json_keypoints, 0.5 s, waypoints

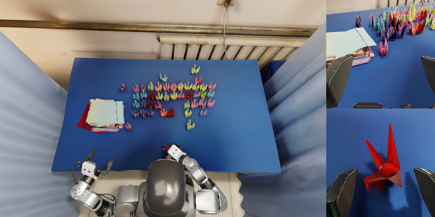R 210 -4 30, 46 66 -59, 81 -58 -1, 64. L 150 284 182, 90 -33 -27, -34 -94 2, 82. Camera 64 28 1048, 35 0 -94, 5 -100 2
{"right": {"points": [154.6, -83.6, 100.8, 175.9, 20.3, 30.7, 244.2, -28.4, 29.5]}, "left": {"points": [41.9, 323.9, 214.2, 133.0, 236.2, 182.7, 167.7, 331.9, 180.9]}}

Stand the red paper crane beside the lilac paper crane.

{"right": {"points": [155.7, -82.6, 101.4, 178.7, 20.5, 31.7, 244.2, -25.9, 30.9]}, "left": {"points": [41.9, 323.9, 214.2, 133.0, 236.2, 182.8, 167.7, 331.9, 181.0]}}
